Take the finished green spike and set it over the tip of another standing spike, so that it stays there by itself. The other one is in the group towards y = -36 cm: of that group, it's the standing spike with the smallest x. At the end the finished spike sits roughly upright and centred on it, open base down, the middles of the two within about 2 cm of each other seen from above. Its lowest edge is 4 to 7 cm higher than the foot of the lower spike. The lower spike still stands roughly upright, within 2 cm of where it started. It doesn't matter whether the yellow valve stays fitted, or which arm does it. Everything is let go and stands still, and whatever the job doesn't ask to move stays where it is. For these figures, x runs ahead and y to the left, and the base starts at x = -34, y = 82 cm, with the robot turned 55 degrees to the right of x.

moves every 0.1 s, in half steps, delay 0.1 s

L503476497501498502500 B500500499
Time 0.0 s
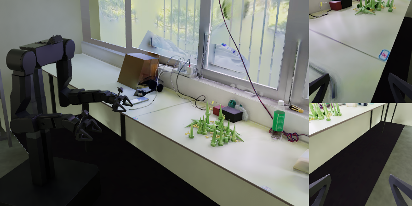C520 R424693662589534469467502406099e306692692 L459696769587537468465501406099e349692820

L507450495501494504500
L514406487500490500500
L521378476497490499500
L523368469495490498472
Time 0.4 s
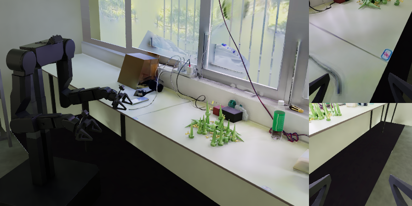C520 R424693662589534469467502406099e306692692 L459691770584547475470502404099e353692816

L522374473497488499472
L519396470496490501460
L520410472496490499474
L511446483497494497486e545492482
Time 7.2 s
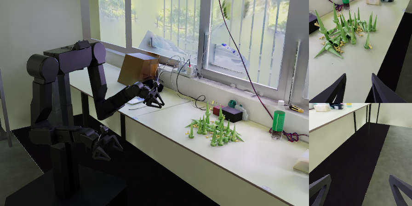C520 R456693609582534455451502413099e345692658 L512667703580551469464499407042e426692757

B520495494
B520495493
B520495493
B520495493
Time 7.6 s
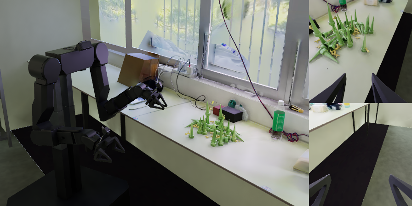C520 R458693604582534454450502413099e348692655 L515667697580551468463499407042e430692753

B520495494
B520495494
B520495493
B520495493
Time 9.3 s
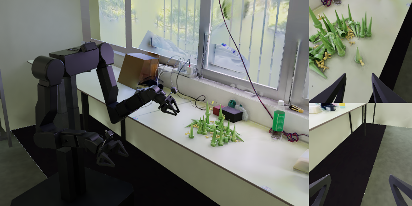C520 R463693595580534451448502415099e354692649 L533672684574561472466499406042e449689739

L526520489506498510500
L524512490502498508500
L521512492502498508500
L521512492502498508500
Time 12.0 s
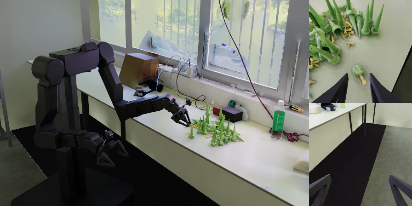C520 R463693595580534451448502415099e354692649 L547686679567571479469500405035e461683735

L513512502e511494507
L513512502e511494507
L510508505
L507508500
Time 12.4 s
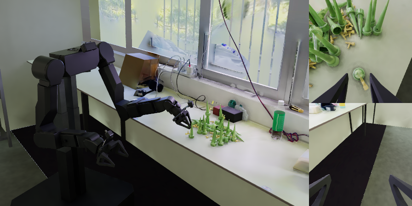C520 R463693595580534451448502415099e354692649 L550689679567571479470500405035e462683736

L508508498
L510510497
L506508499501500502471
L503504501501500502471
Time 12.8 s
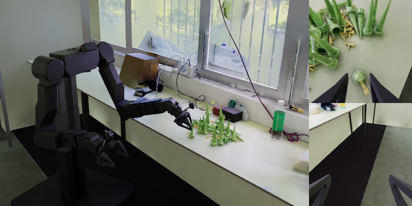C520 R463693595580534451448502415099e354692649 L551690678567571479470500405029e463682736

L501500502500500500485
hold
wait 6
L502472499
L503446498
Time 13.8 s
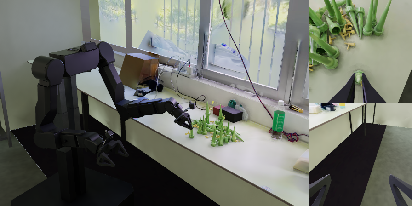C520 R463693595580534451448502415099e354692649 L551691678566572479470500405011e464682735

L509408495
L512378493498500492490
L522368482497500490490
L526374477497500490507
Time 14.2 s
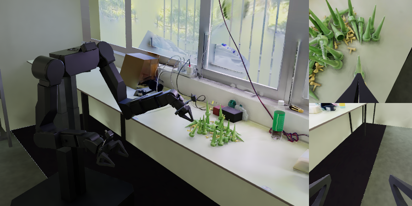C520 R463693595580534451448502415099e354692649 L552676678564574480471500404000e469678732

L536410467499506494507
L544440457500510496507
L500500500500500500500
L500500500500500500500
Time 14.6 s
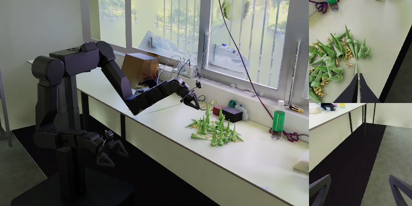C520 R462693595580534451448502415099e354692649 L559659671567570476467499405003e479670727

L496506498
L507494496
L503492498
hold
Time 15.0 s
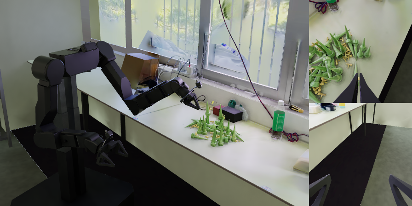C520 R462693595580534451448502415099e354692649 L558659671567570476467498406003e479670727

hold
hold
L489526509503502501521
L478550518503504501521
L466574525501502502537
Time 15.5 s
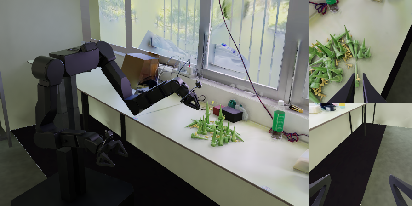C520 R462693595580534451448502415099e354692649 L558660672567570475466499406017e478671728

L459580529501502502528
L461566524500504500515
L466552525
L470546523
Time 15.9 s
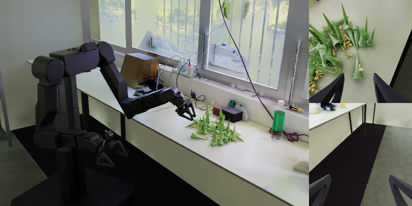C520 R462693595580534451448502415099e354692649 L552676676566571475464500407049e469678734

L472542519
L475532517
L483520515
L485516514
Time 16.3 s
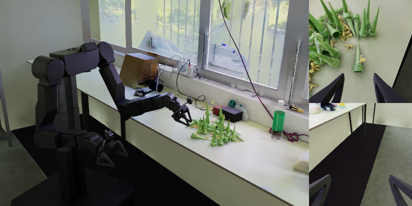C520 R462693595580534451448502415099e354692649 L548684678566571475464501407049e463682738

L487514513
L487514513
L488514512
L488510512
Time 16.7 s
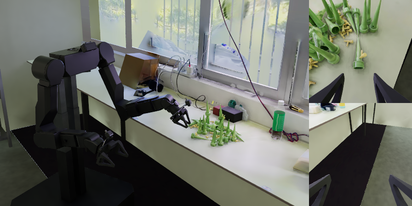C520 R462693595580534451448502415099e354692649 L546687680566571475464501407049e461684740

L488510512
L488512512
L490508511
L492502510
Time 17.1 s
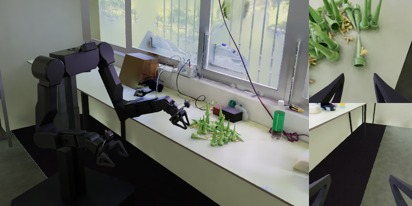C520 R462693595580534451448502415099e354692649 L545690680566571475464501407049e459685741

L495498508
L497496507
L495496508
L495496508
L496498505
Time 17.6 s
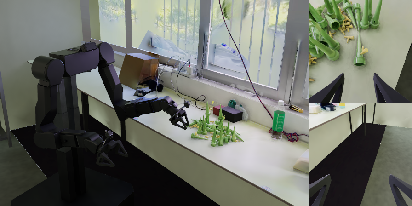C520 R462693595580534451448502415099e354692649 L545689681566571475464500407049e459685741

hold
hold
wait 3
L513516494
L526532489
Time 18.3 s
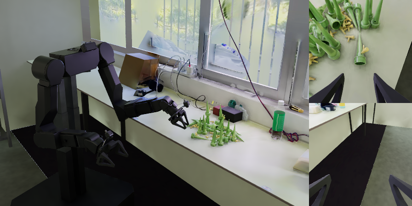C520 R462693595580534451448502415099e354692649 L545689681567570474464500407049e458685742

L535552488503498505500
L539556483503496505500
L535536481
L525530483
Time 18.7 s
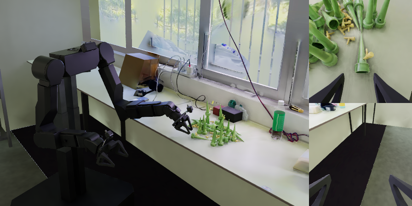C520 R462693595580534451448502415099e354692649 L551697680568570475465501406049e460684741

L518524484
L517520485
L512510486499500503475
L506502487499500503475
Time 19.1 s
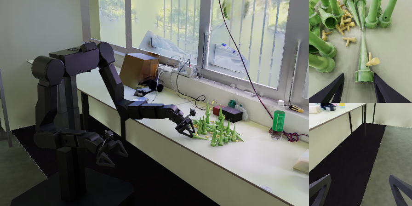C520 R462693595580534451448502415099e354692649 L554701680567570476466501406043e462683739

L503500486499502503486
L503498486
L504498488
L504498488
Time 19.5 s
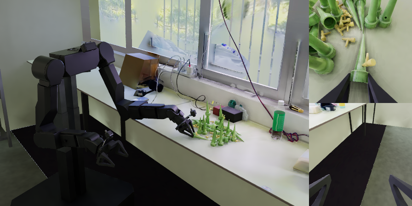C520 R462693595580534451448502415099e354692649 L554702679567570476466501406027e462683739

L484486493500506500506
L461474498498512501500
L448472503498520497500
L447488513500520496500
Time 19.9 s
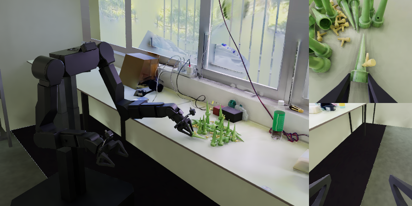C520 R462693595580534451448502415099e354692649 L550699677564571471460499408028e462683740

L455500522503516498500
L471496518502512496500
L476494507500512496500
L476498507501510497500
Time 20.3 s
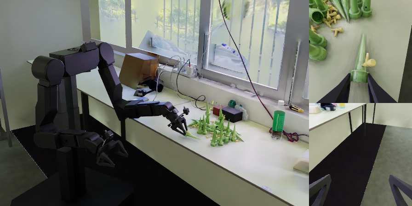C520 R462693595580534451448502415099e354692649 L543699679561571464451499413028e457686746

L477504512503508498500
L478504511502508499500
L484502508501506497500
L489504509
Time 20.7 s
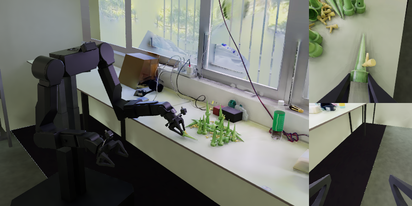C520 R462693595580534451448502415099e354692649 L540700680559571461446498416028e456686749

L488510507
L488514507
L487512506
L490506506
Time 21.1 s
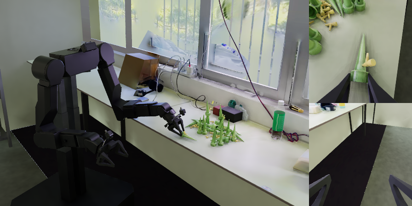C520 R462693595580534451448502415099e354692649 L539701680559570461446499416028e454687750

L493502504
L493502504
L493502504
L493502504
L496500505
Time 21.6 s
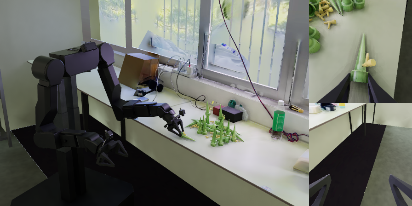C520 R462693595580534451448502415099e354692649 L538702680559571461446499416028e454687751

hold
hold
hold
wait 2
L500500500500500500516
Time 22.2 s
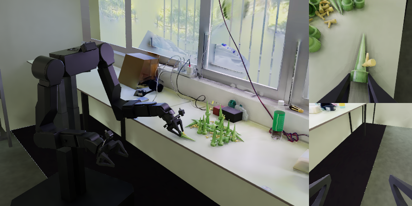C520 R462693595580534451448502415099e354692649 L538702681559571461445500416028e454687751

L500500500500500500516
L500500500500500500511
hold
hold
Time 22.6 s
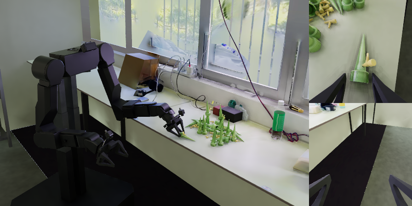C520 R462693595580534451448502415099e354692649 L538702681559571461445500416043e454687751

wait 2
L502482499506502510500
L501466497512504516500
L516434488513506518500
L524416481513508522500
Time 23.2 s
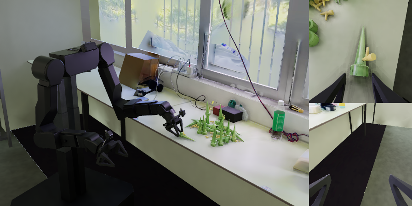C520 R462693595580534451448502415099e354692649 L536701682550580466444500417043e458685750

L533424478515506521500
L535448481518504522500
L526482482522504529500
L525492483523502530500e671334567
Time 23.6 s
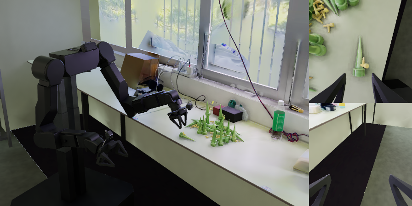C520 R462693595580534451448502415099e354692649 L537689676530591471439496421043e474675745

L553490522541502517495e658314545
L552484513534502517495
L528492492520500514500
L517500490514498512500
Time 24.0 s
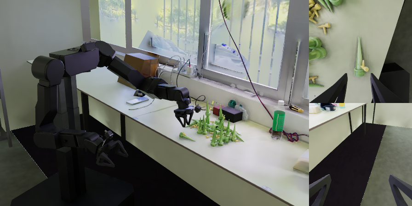C520 R462693595580534451448502415099e354692649 L543686676515598488437500423038e500646751

L513504490512498516500
L528488492514498512500
L526478489511498510500e527426460
L525482487512498509500
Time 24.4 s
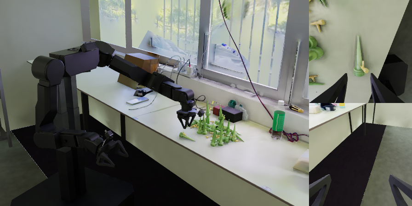C520 R462693595580534451448502415099e354692649 L544687676502600497436499423038e505635746

L519490486512500512500
L515492486508498509500
L515488493
L511488495e504478488
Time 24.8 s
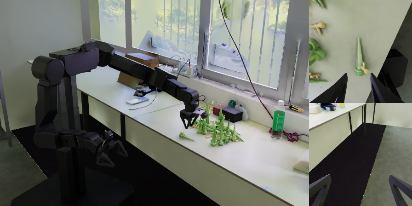C520 R462693595580534451448502415099e354692649 L546687674496600503435500424038e507626739

L508490493e504482491
L511484495
L513484494
L509490495
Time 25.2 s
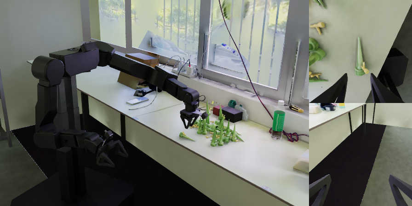C520 R462693595580534451448502415099e354692649 L546686674495600504435500424038e508625738

L503494493
L498496492
L497498495
L499498498
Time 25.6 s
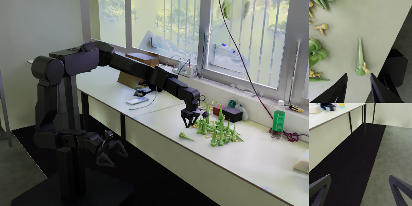C520 R462693595580534451448502415099e354692649 L547686674496600504436500423038e508624738

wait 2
L500522500
L502546499
L497544502
L488552507505498504495e497502488
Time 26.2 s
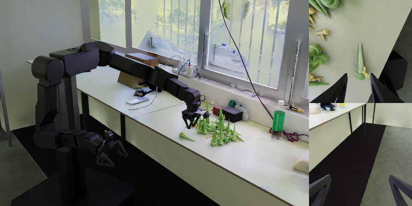C520 R462693595580534451448502415099e354692649 L548687672497600502436500423038e508624736

L491556508504498502495e499500487
L503544517508498498500
L504526507
L495528503
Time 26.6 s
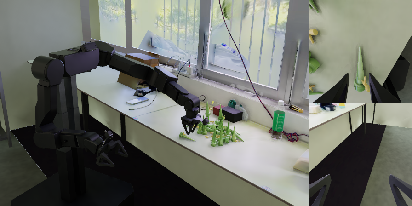C520 R462693595580534451448502415099e354692649 L548695673497600503437501422033e507625734

L494522501
L490528503e501494490
L490532506e500494488
L501522513508502498500
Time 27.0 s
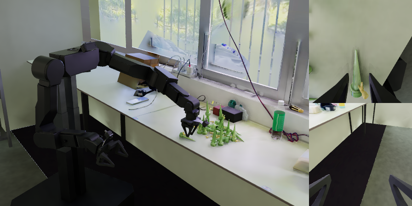C520 R462693595580534451448502415099e354692649 L546699672495600502437499422033e507625733

L505510504
L502514499
L498516501
L497516502
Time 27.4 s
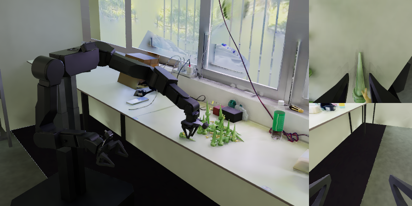C520 R462693595580534451448502415099e354692649 L547701673497600503437500422033e507625731

L496512505e500496496
L496510505e500494496
L500504507
L503496501
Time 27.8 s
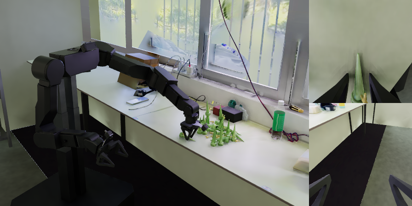C520 R462693595580534451448502415099e354692649 L546703673495600504437500422033e507625731

hold
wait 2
L500504500
L501506502
L499506503500500500473
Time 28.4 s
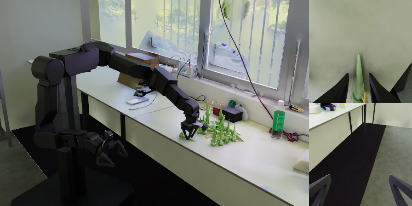C520 R462693595580534451448502415099e354692649 L547703673496600504437500422033e507625730

L499506503501500502473
L497504502501500502487
L499506503
L498506501
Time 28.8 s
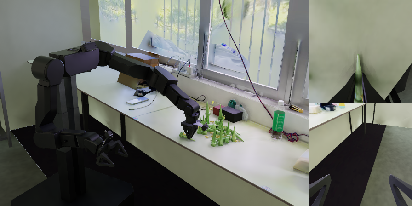C520 R462693595580534451448502415099e354692649 L547703673496600503437500423011e507624731

L498504501
L498478501495498491490
L500450500488500484490
L495442496480506479490
L504446495475502471490
L495458491475502471490
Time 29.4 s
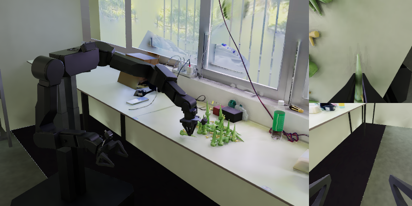C520 R462693594580534451447502415099e354692649 L549697673510599495439502421011e508623738

L483470492475504475490
L480484494477504477490
L482488501478502476490
L485484502477500474490
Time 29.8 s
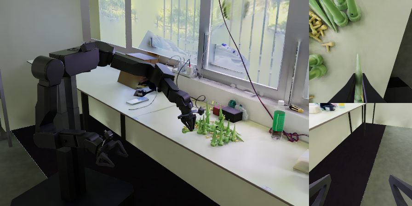C520 R462693595580534451447502415099e354692649 L551690671532593479441502420011e508624749

L487480498477500474490
L485484498478502476490
L487484498477500474490
L488488503477498474490
